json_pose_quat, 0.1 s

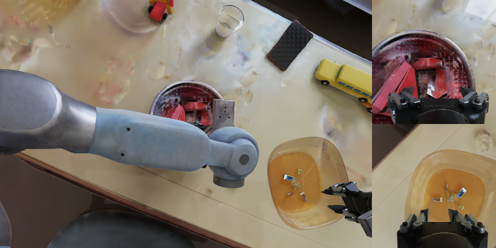R 358 -440 117, 1 0 -100, 79 61 1, 39. L 482 -88 54, 35 1 -94, 20 -98 6, 91. Camera 293 79 862, 21 -14 -97, 22 -96 19
{"right": {"position": [0.358, -0.440, 0.117], "rotation": [0.002, 0.442, 0.897, 0.004], "gripper": 0.039}, "left": {"position": [0.482, -0.088, 0.054], "rotation": [0.014, 0.979, 0.104, 0.175], "gripper": 0.091}}

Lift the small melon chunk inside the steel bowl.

{"right": {"rotation": [0.002, 0.441, 0.897, 0.004], "gripper": 0.040}, "left": {"position": [0.487, -0.089, 0.041], "rotation": [0.019, 0.980, 0.078, 0.179], "gripper": 0.052}}
